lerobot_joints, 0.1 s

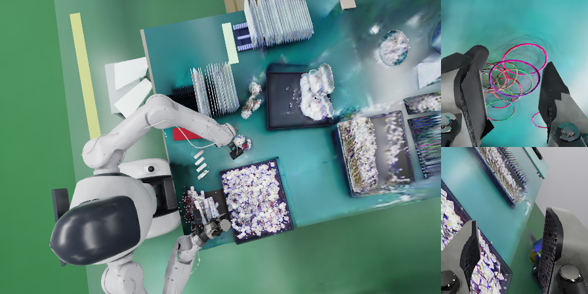R joints -52 -23 18 -128 -101 39 20, 429 -130 213, 89 44 12, 17 -57 80, 39. L joints -25 -65 55 -74 -10 -28 -44, 486 250 38, 1 0 -100, -90 -44 -1, 29. Camera 440 71 1373, 2 12 -99, 98 -19 0
{"right_j1.pos": -51.9, "right_j2.pos": -23.0, "right_j3.pos": 17.6, "right_j4.pos": -127.5, "right_j5.pos": -100.9, "right_j6.pos": 39.4, "right_j7.pos": 19.6, "right_grip.pos": 32, "left_j1.pos": -25.3, "left_j2.pos": -65.2, "left_j3.pos": 55.2, "left_j4.pos": -73.7, "left_j5.pos": -10.5, "left_j6.pos": -27.6, "left_j7.pos": -43.7, "left_grip.pos": 24}

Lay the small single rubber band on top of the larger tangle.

{"right_j1.pos": -51.9, "right_j2.pos": -23.0, "right_j3.pos": 17.6, "right_j4.pos": -127.5, "right_j5.pos": -100.9, "right_j6.pos": 39.4, "right_j7.pos": 19.6, "right_grip.pos": 33, "left_j1.pos": -25.4, "left_j2.pos": -63.3, "left_j3.pos": 56.3, "left_j4.pos": -73.8, "left_j5.pos": -8.7, "left_j6.pos": -28.7, "left_j7.pos": -42.4, "left_grip.pos": 17}
